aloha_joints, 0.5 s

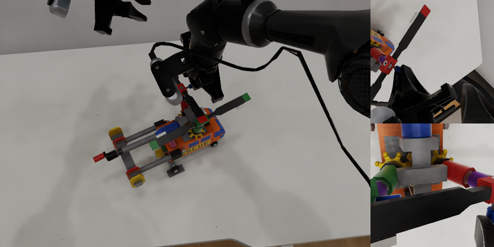R joints 33 131 -100 -8 47 -72, 437 -48 177, 25 5 -97, 91 32 25, 8. L joints -20 127 -121 -24 61 -75, 495 49 326, 26 -52 -81, 82 -32 47, 24. Camera 19 24 718, 51 -6 -86, -11 -99 0
[-0.346, 2.210, -2.108, -0.420, 1.061, -1.315, 0.24, 0.574, 2.295, -1.749, -0.145, 0.828, -1.254, 0.08]

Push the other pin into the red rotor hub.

[-0.346, 2.210, -2.108, -0.420, 1.061, -1.315, 0.23, 0.574, 2.303, -1.766, -0.100, 0.831, -1.326, 0.00]
